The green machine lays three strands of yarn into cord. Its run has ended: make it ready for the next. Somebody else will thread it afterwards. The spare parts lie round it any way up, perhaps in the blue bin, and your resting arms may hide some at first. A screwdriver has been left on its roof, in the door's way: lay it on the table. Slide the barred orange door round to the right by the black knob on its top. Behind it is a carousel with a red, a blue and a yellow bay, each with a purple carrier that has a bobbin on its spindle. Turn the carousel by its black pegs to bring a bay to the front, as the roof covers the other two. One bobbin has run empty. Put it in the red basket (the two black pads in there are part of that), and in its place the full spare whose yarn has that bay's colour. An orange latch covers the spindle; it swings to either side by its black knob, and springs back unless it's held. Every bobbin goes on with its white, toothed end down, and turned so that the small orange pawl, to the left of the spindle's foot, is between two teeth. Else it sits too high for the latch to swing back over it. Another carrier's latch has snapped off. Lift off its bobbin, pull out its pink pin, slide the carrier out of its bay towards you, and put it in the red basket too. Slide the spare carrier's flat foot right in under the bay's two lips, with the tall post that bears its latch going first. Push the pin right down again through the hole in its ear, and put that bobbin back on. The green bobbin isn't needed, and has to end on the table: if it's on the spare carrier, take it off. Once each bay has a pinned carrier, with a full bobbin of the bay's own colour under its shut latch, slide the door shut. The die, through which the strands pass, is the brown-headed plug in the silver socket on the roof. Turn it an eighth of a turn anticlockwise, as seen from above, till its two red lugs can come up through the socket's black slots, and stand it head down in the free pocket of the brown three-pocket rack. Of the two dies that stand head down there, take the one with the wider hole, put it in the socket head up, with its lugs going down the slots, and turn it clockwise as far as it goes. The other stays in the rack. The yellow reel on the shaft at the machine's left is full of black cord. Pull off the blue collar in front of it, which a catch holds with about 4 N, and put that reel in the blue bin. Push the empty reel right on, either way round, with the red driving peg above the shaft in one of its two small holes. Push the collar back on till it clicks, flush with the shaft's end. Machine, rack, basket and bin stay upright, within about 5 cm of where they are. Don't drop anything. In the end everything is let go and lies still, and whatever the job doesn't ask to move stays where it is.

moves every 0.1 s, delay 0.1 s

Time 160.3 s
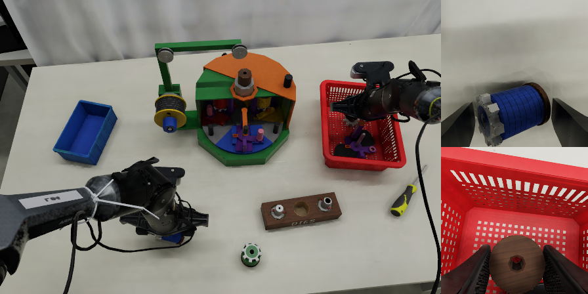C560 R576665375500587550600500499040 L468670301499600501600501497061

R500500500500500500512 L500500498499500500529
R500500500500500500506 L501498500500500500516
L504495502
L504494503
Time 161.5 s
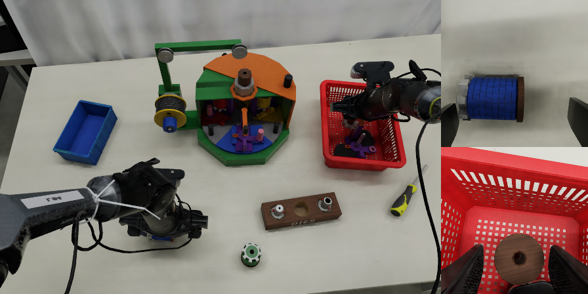C560 R576664374500587549600500499051 L467670300498600499600502497089

R474452495506495502500 L501493501
R456462490509491503500 L501486502500499500500
R436475479513488504500 L500476501
R425483470516486505500 L499470500
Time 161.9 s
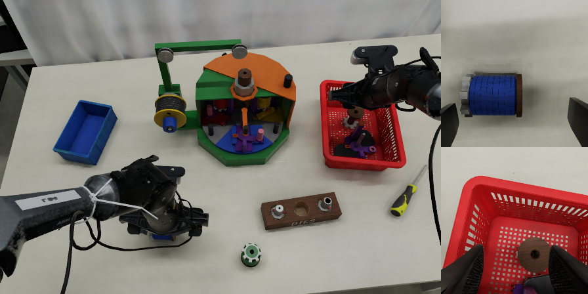C560 R568651372496584555600502504051 L468667301498600500600502497089

R424483462520485506500 L499475498499509503500
R426481458521486508500 L500483497499518505500
R431478453524486508500 L501493497498533508500
R434475450526487508500 L502500497498542509500
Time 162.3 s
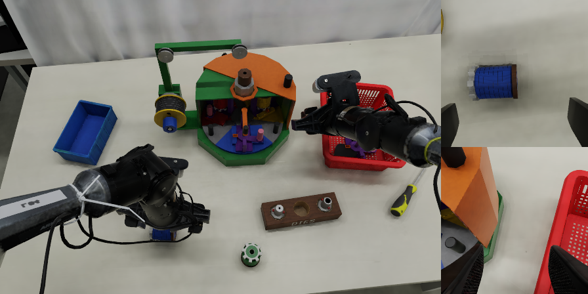C560 R543648358479571567597507523051 L469659300496600499599503486089

R445472447529488506500 L501504498497548511500
R455469446531490505500 L501506498496550512500
R474472458526494503500 L501506499494551512500
R488475470520498502500 L501506499493551512500
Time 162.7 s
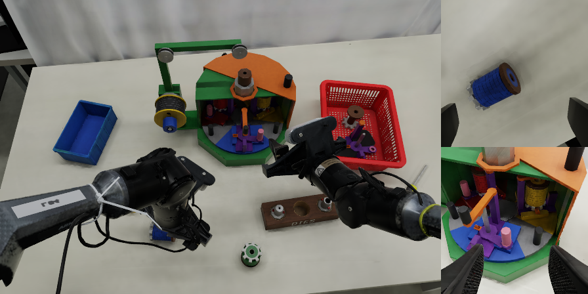C560 R525641339464547581592504539051 L471659299487599500579510439089

R496483485512500501500 L501506499493551513500
R498489493507500501500 L501506499493551513500
R499493498503500501500 L501505500492549513500
R499495499 L501505501491547513500
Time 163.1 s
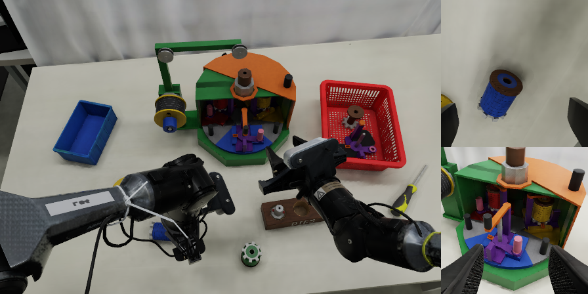C560 R523637334463536586592500539051 L472660298476597502532510406089

R499496498 L500504501493536511500
R499496498 L499504501494527509500
R499497499 L497503501497515506500
R499498499 L497502501498508504500
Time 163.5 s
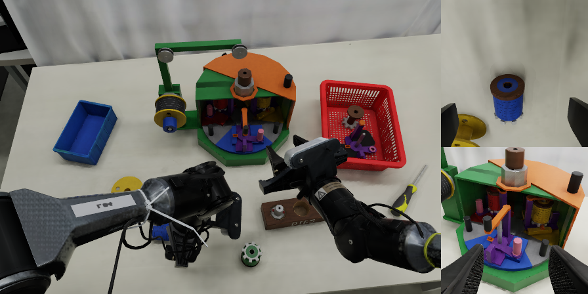C560 R523636333463535586592501539051 L474661298469595505493503400089

L496502501499503503500
L497503501499502502500
L497503501
L497503501
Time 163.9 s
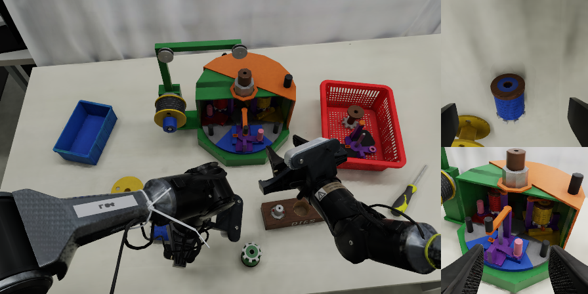C560 R523636333463535586592501539051 L473661298468595505490502401089

L497502501
L498501501
L498501501
hold
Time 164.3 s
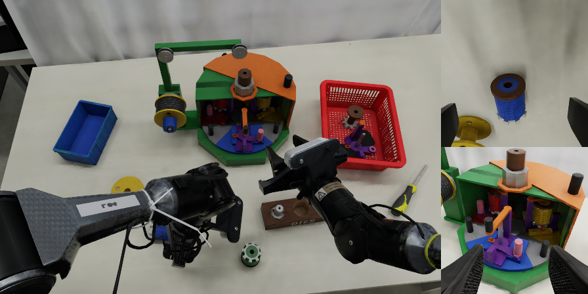C560 R523636333463535586592501539051 L473661299467594505488501401089

hold
hold
L499500500500500500473
L499500500500500500473
L499500500500500500485
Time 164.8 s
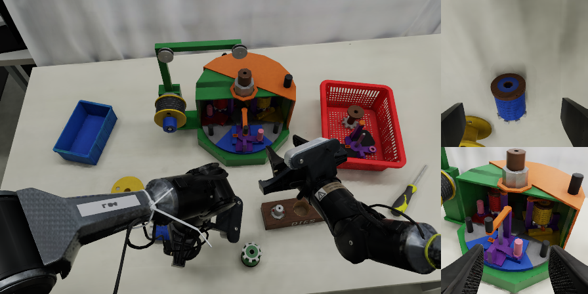C560 R523636333463535586592501539051 L473661299467594505488501401064

hold
hold
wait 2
L497505500502499500500
L495510501505498499500
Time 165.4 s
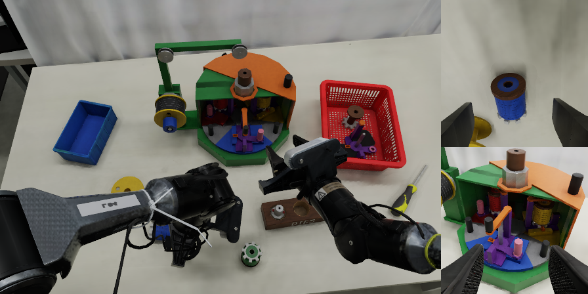C560 R523636333463535586592501539051 L473662299467594505488501401062

L493518504508496498500
L493523506511495497500
L494524507509496496500
L496524506507497496500
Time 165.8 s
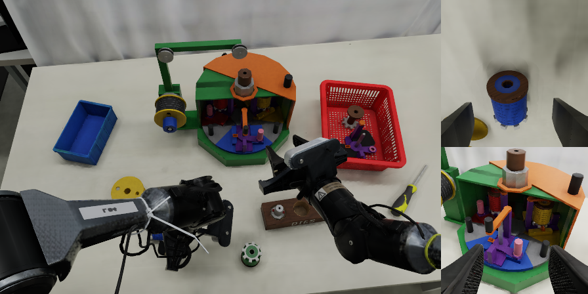C560 R523636333463535586592501539051 L468667299465593510491508401062

L499521505504499497500
L500518504502499498500
L501511503
L502506502
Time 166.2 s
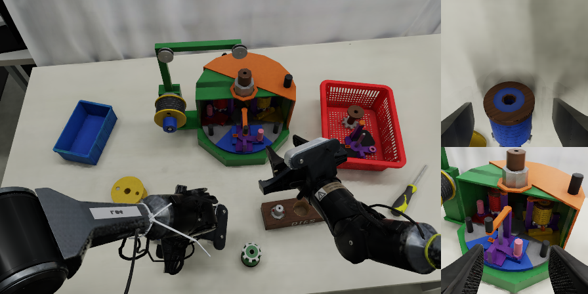C560 R523636333463535586592501539051 L466673300466593514492512401062

L503503502
L503503501
L503503501
L502502501
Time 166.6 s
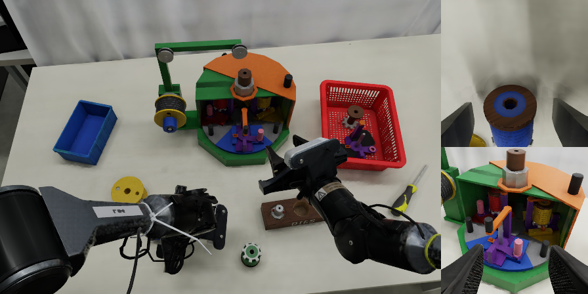C560 R523636333463535586592501539051 L466674301467593514492512401062

hold
hold
hold
R500500500500500500460 L500500500500500500470
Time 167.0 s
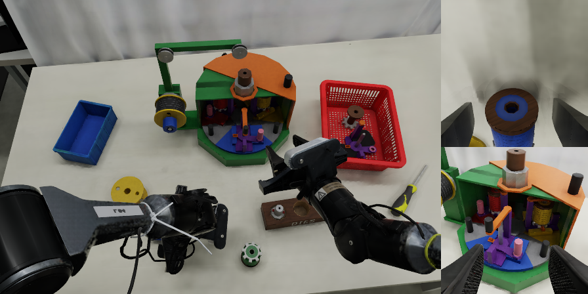C560 R523636333463535586592501539051 L467675301468594514493513401062

R500500500500500500460 L500500500500500500469
R500500500500500500465 L500500500500500500483
R500500500500500500484 L500500500500500500493
L500500500500500500493
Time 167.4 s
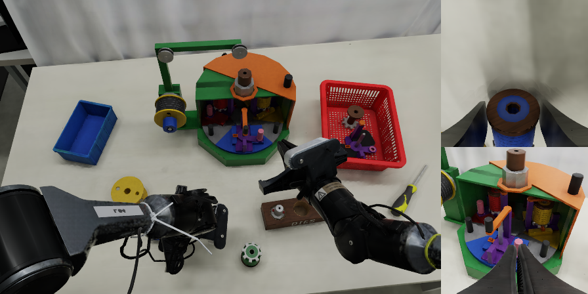C560 R523636333463535586592501539000 L467675301468594514493513401039

L500500500500500500493
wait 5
R494501504500498500500
R487503508
R469509518501495500500
R453515527501492500500
R448520532501491500500
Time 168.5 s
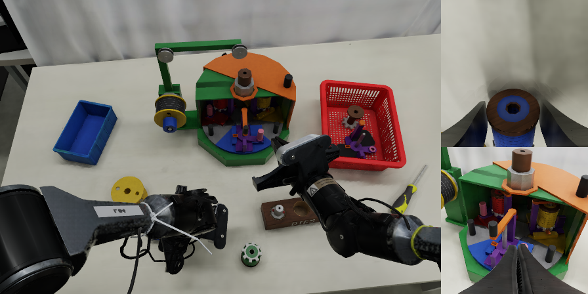C560 R518637337461535586591500541000 L467675301468594514493513401039

R449522533500491500500
R463519530500494500500
R476515527500496500500
R496511519500494500500 L500492500
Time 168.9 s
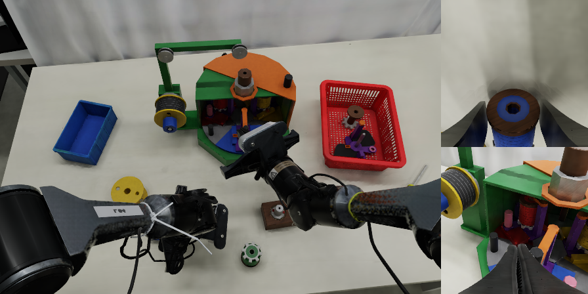C560 R503644346454534582587499549000 L467675301468594514493513401039

R509507511500491500500 L501484500
R516505506499488500500 L510479504502497493490
R519506503499487499500 L520475509504494486490
R519505504499487499500 L539478519507488473490
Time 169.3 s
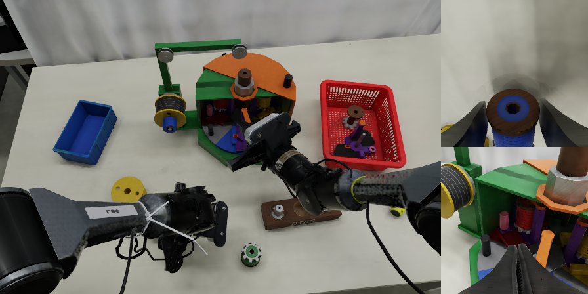C560 R506646351447534578583499556000 L468671302470594515495515401039

R518502505500486500500 L554482527509484463490
R516500507500485500500 L562478537512481456490
R514501509500485500500 L564470543514480454490
R511501512499485500500 L559457547514479454490
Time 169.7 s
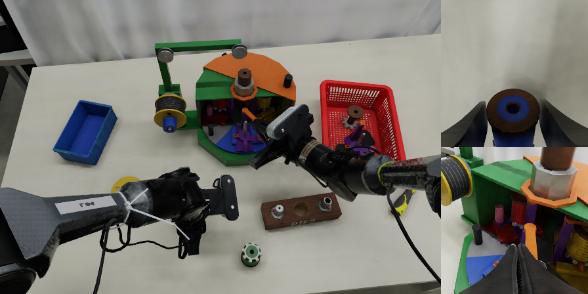C560 R512646352436534569573499568000 L481667310501597523518523404039

R510503513499485500500 L554448550515479454490
R509503514499485500500 L545437553515478454490
R508504514499486500500 L538428555516478454490
R507504514499487499500 L532424559517480455490
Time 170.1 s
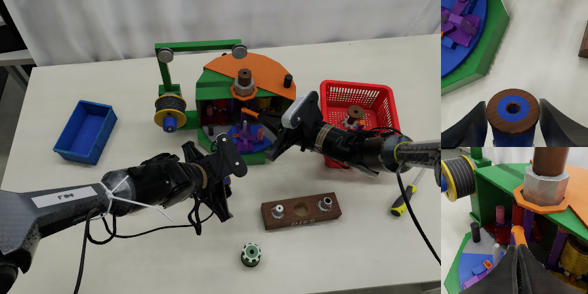C560 R515645357425533558561499579000 L496655326536583543551521417039

R506504513499488499500 L528423562517480455490
R505505509498493499500 L525437564517483461490
R504505505498497500500 L523452564515485467490
R503505503 L517478548511490478490
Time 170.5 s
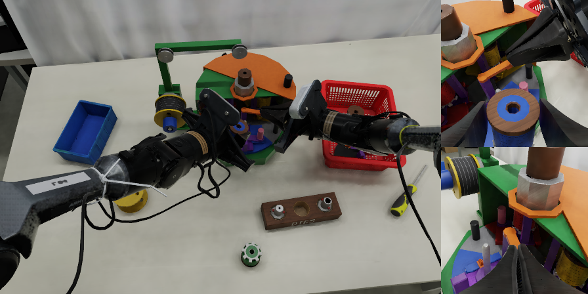C560 R516645359419534548551499586000 L504637346554553566574507433039

R503505504 L511494533508493485490
R503504504 L506503518505496491490
R504505504 L504505510504498494490
R503504503 L503498506503498495490
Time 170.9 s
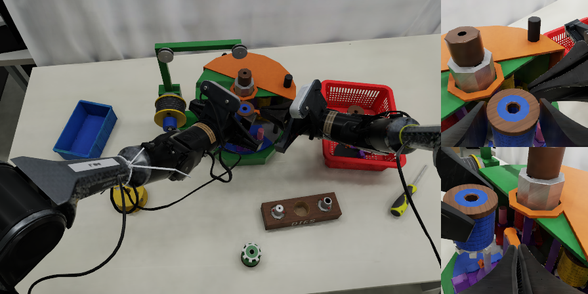C560 R516645360419533548550499586000 L507639356556541572579501439039

R503503502 L502494504503499496490
R501502501 L501494503502499497490
R501502501 L500494502501499497490
L500494502
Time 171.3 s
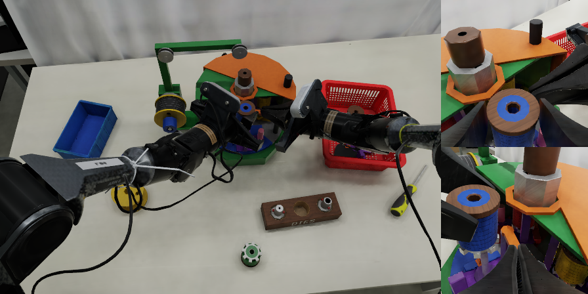C560 R517646360419534548550500586000 L508639357556538573579501439039

L500494502
L500494502
L500495502
L501496501
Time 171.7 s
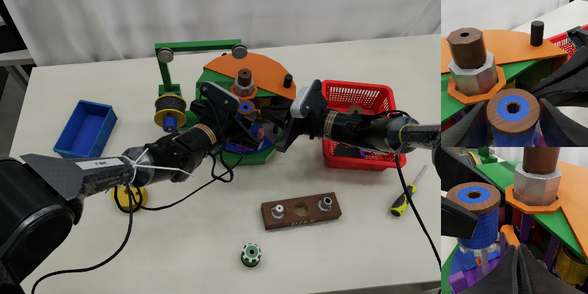C560 R517646360419534547550500586000 L508639357556538574580500440039

L501497501
L501497500
L501498500
L501498500
L500498500
L500498500
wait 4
L501498500500499500490
L501498500501497499490
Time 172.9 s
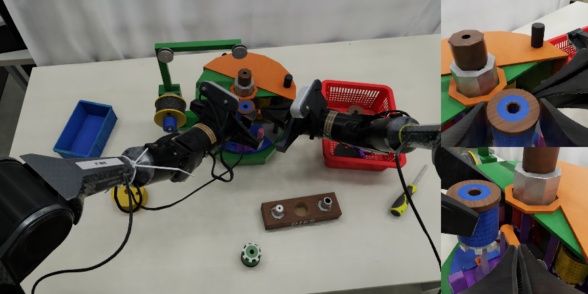C560 R517646360419534548551500586000 L508639357556537574580499440039

L501498500501497499490
L503498499501497499490
L503499498
L503500498
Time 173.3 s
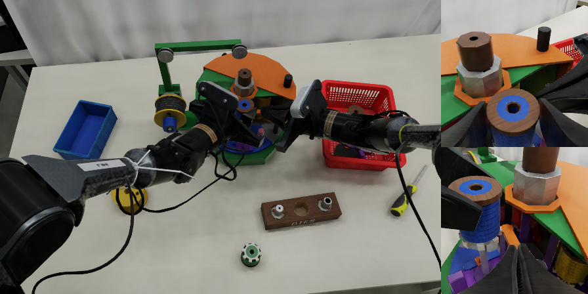C560 R517646360419534548551500586000 L507638358553536577583498444039

L502500499
L502500499
L503502499
L502504499
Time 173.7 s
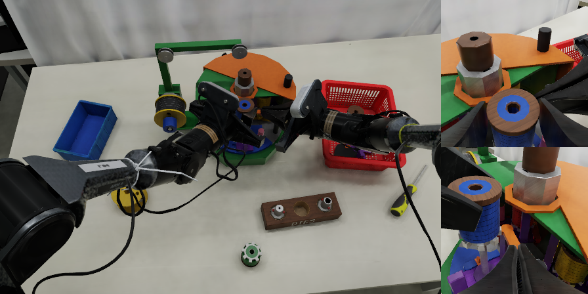C560 R517646360419534548551500586000 L507638358553536577583498444039

L502507499
L501510499
L501513499
L501514498
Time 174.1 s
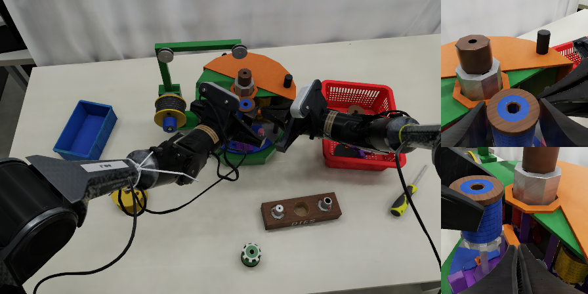C560 R517646360419534548551500586000 L508638358553534578583498444039

L500513498
L500513497
L499513497
L499513497498500502490
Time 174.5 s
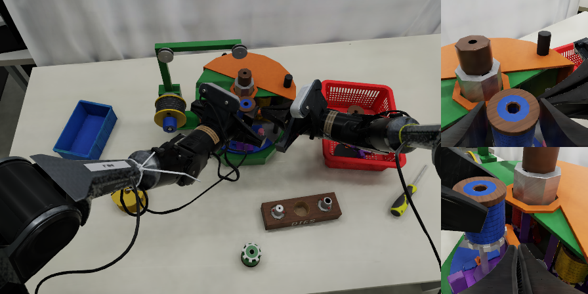C560 R517646360419534548551500586000 L508638358553533578583498444039

L499513497497500502490
L500512496498501502490
L499512497497501502490
L499511497497501502490
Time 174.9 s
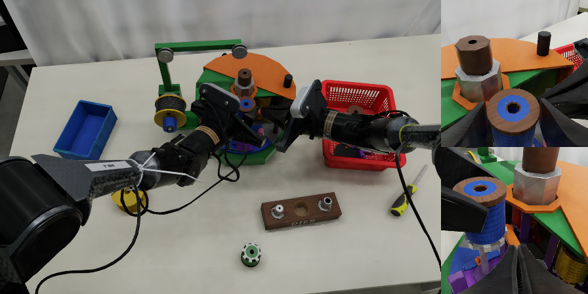C560 R517646360419534548551500586000 L508638358553532578583498444039

L499511497497500502490
L499510498497500502490
L499510498498500502490
L499509498
L499508498
